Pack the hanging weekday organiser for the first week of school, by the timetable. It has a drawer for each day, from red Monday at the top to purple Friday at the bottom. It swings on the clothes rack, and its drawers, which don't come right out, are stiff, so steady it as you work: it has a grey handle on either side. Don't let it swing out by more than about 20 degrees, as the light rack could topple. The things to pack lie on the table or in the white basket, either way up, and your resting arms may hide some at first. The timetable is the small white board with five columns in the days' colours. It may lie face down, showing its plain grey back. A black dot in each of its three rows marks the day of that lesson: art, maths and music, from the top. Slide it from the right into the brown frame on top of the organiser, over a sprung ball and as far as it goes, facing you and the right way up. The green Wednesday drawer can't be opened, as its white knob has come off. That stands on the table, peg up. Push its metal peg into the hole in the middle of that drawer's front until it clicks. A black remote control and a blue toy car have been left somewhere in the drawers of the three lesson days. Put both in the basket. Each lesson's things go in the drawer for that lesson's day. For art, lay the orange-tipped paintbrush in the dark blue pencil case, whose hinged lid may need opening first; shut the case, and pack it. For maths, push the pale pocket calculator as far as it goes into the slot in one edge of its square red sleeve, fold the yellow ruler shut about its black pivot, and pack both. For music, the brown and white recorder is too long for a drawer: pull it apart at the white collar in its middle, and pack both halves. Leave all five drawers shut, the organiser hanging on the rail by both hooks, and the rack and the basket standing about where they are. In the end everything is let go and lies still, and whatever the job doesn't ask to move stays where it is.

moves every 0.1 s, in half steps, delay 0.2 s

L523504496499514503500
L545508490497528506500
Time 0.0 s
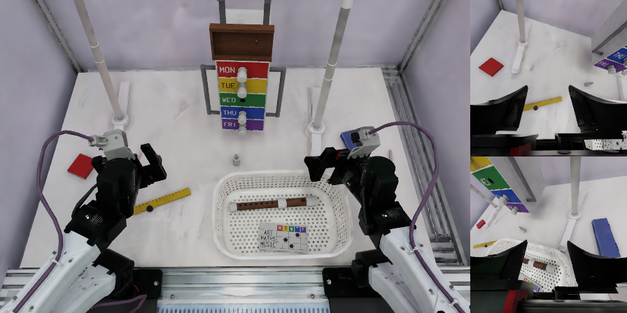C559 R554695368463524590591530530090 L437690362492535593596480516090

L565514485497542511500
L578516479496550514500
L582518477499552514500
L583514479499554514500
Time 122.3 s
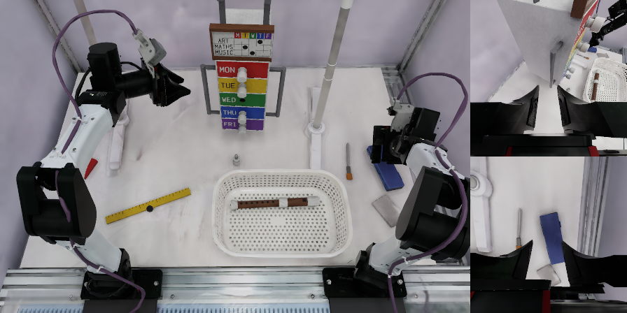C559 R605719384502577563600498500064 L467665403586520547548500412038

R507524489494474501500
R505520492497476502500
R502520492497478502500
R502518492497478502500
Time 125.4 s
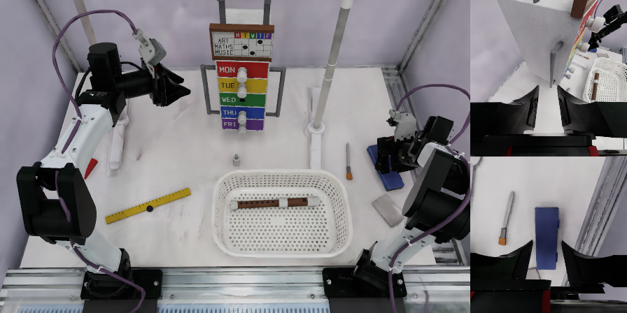C559 R609728382486579560597500523064 L467665403586520547548500412038

R498508497
hold
hold
hold
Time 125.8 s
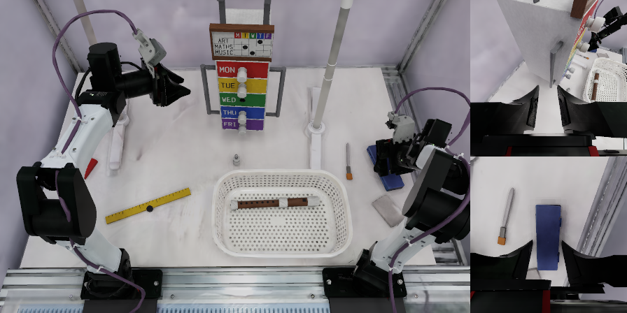C559 R609730381486579559597500523064 L467665403586520547548500412038

hold
hold
R499500498500500500494
R499498498500500500494
R499498498500500500493
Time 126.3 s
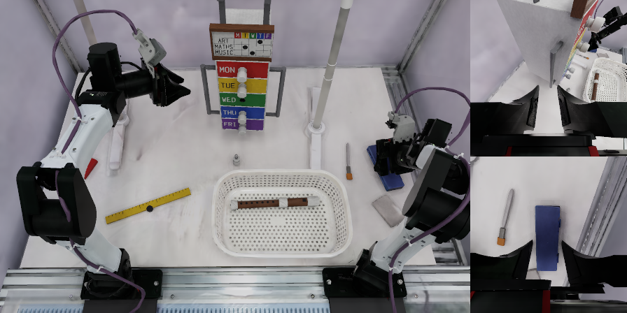C559 R609730381486579560597500523064 L467665403586520547548500412038

hold
hold
hold
hold
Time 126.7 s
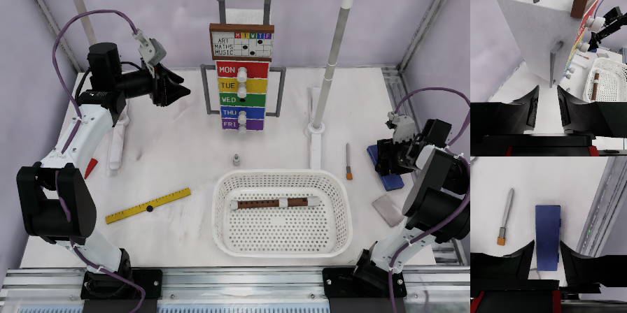C559 R609730381486579560597500523057 L467665403586520547548500412038

hold
R500496500500500500460
R500496500500500500460
R500498500500500500460
R500498500500500500460
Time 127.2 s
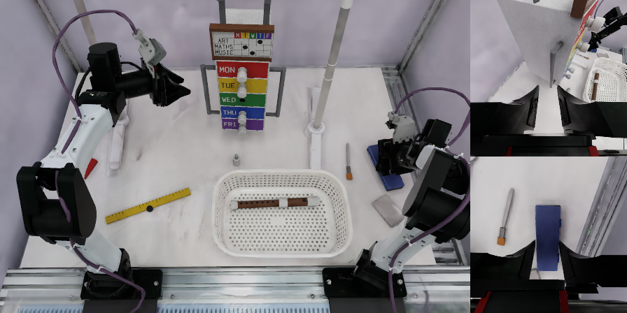C559 R609730381486579560597500523052 L467665403586520547548500412038

R500498500500500500460
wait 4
R496498498498512501490
R492498495498522501490
R490500494498532501490
R494500494499540498490
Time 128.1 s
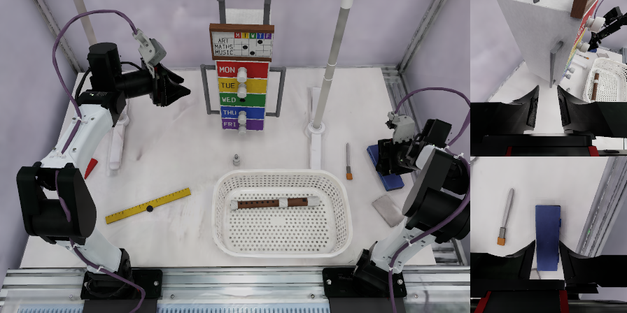C559 R609730381486579560598500522052 L467665403586520547548500412038

R497500499499542498490
R503500501501546497490
R505500501501546497490
R507500500501548497490
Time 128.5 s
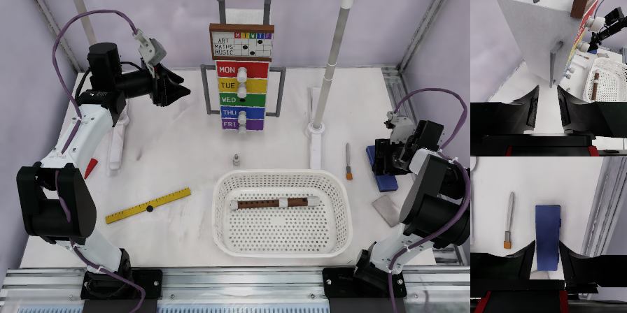C559 R606730380493579560600501510052 L467665403586520547548500412038

R504500500501548497490
R506500499501548497490
R506500499500548496490
R508500498500548496490
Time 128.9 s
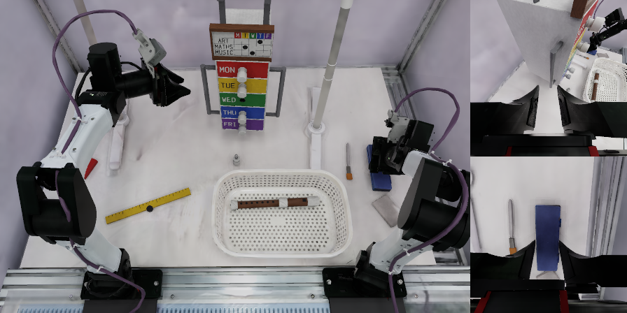C559 R605730381501579561600502496052 L467665403586520547548500412038

R508500498500548496490
R509500495501546495490
R508500493501546495490
R509500492501546495490
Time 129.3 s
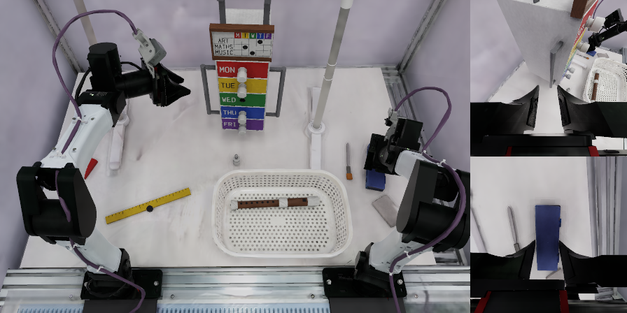C559 R602730381512580559597502478052 L467665403586520547548500412038

R510500494502536496490
R515500494502528496490
R515500494502520496490
R512500493500516496490
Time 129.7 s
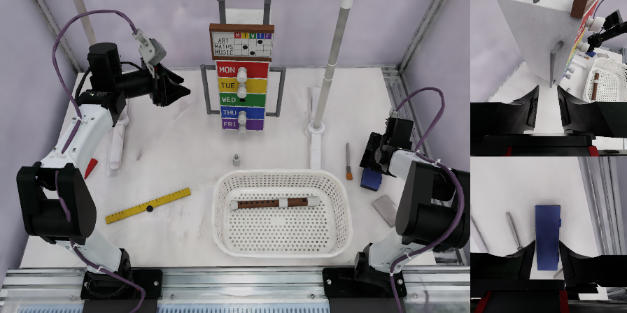C559 R602730381520580557593501464052 L467665403586520547548500412038

R510500494500512496490
R510500494500512496490
R509500495500508496490
R507500496500506496490
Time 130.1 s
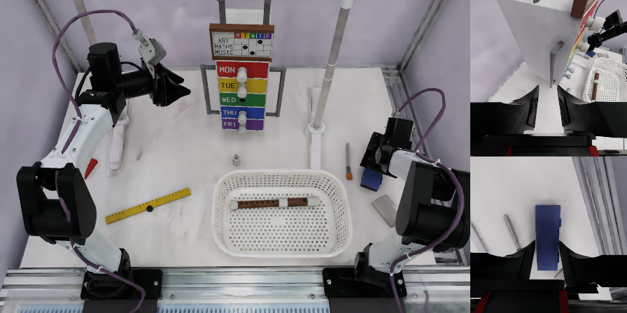C559 R602730381523580556592501460052 L467665403586520547548500412038

R505500497
hold
hold
hold
